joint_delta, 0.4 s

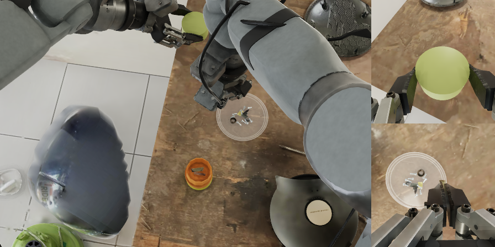R joints -133 -70 65 69 21 28 -52, 565 -186 82, 0 0 -100, 47 88 0, 6. L joints -8 -77 51 -46 -52 20 36, 708 -114 107, 31 -70 -64, -92 -40 0, 55. Camera 202 -161 960, 33 4 -94, 13 -99 0

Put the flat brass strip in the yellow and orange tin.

R533502479574606387538494 L500500500500500500500488
